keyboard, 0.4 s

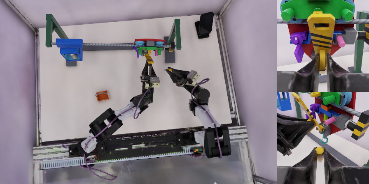R 161 1123 326, -76 -26 59, 62 -1 79, 12. L 59 1116 363, 6 -40 92, 99 12 -1, 10. Camera 1391, 1 98 19, 100 -1 0

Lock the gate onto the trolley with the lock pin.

R> x12 L> d5 r9 s6 q2 j2 x10
